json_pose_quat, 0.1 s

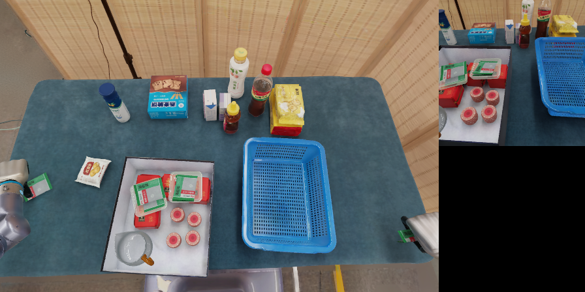R 204 -584 86, -2 1 -100, 98 18 -2, 3, tips -12 94 102, -34 108 130, -34 80 85, -48 80 71, -62 79 58. L 497 537 38, -6 16 -98, 96 29 -1, 72, tips -6 79 132, 8 140 143, 19 78 94, 34 77 79, 51 79 68. Camera 199 -22 831, 41 -7 -91, -12 -99 2
{"right": {"position": [0.204, -0.584, 0.086], "rotation": [0.009, -0.641, -0.768, 0.003], "gripper": 0.003, "thumb": [-0.012, 0.094, 0.102], "index": [-0.034, 0.108, 0.130], "middle": [-0.034, 0.080, 0.085], "ring": [-0.048, 0.080, 0.071], "little": [-0.062, 0.079, 0.058]}, "left": {"position": [0.497, 0.537, 0.038], "rotation": [0.073, -0.596, -0.798, -0.048], "gripper": 0.072, "thumb": [-0.006, 0.079, 0.132], "index": [0.008, 0.140, 0.143], "middle": [0.019, 0.078, 0.094], "ring": [0.034, 0.077, 0.079], "little": [0.051, 0.079, 0.068]}}

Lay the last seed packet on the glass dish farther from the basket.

{"right": {"position": [0.210, -0.570, 0.100], "rotation": [0.006, -0.628, -0.778, 0.002], "gripper": 0.000}, "left": {"position": [0.496, 0.535, 0.028], "rotation": [0.076, -0.596, -0.798, -0.045], "gripper": 0.079}}
